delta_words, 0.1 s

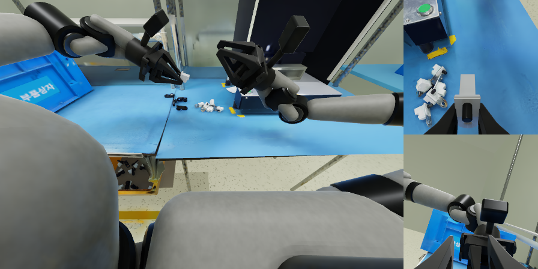R 44 61 303, -87 -49 -7, 9 -31 95, 26. L -64 143 359, 84 54 -6, -17 16 -97, 15. Base. Camera 296, 0 72 69, 100 0 0

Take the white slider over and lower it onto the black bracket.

R left 7 up 1 away 1 tipaway 0 close 1 L right 4 up 20 near 10 tipaway 1 cw 1 tipright 8 close 15
